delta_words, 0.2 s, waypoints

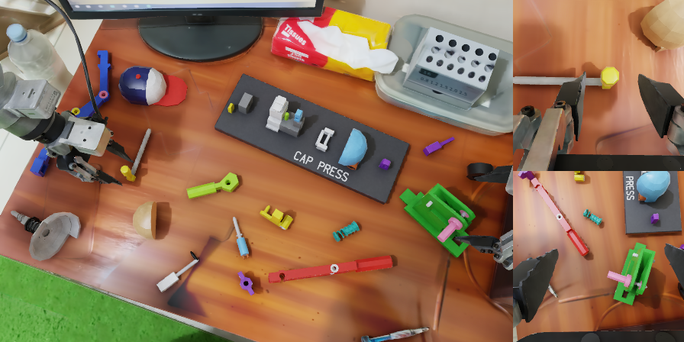R 268 594 141, -45 87 20, 43 2 90, 83. L -231 794 256, 48 86 -16, -26 -3 -96, 43. Camera 842, 0 95 31, 100 0 0

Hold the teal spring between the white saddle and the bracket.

R right 0 tipaway 0 open 1 L right 1 tipaway 0 close 43
